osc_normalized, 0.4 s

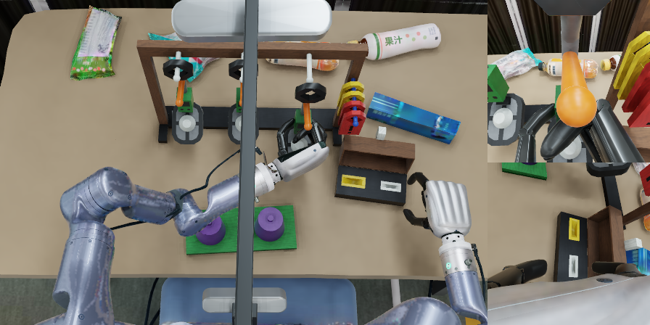R 322 -326 131, 40 54 -74, 90 -9 42, 49, tips -13 87 137, -25 123 153, -27 73 96, -43 81 86, -57 79 69. L 464 -110 178, 89 -3 -46, -4 -100 -1, 30, tips 20 86 123, 44 109 144, 37 72 86, 53 78 76, 67 77 62. Camera -72 0 1278, 38 0 -93, 1 -100 0

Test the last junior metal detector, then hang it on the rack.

[0.000, 0.000, 0.000, 0.000, 0.000, 0.000, -0.06, 0.000, 0.000, 0.000, 0.000, 0.000, 0.000, 0.000, 0.000, 0.000, 0.000, 0.000, 0.000, 0.000, 0.000, 0.000, 0.001, -0.003, 0.001, 0.000, 0.000, 0.000, 0.75, 0.000, 0.000, 0.000, 0.000, 0.000, 0.000, 0.000, 0.000, 0.000, 0.000, 0.000, 0.000, 0.000, 0.000, 0.000]
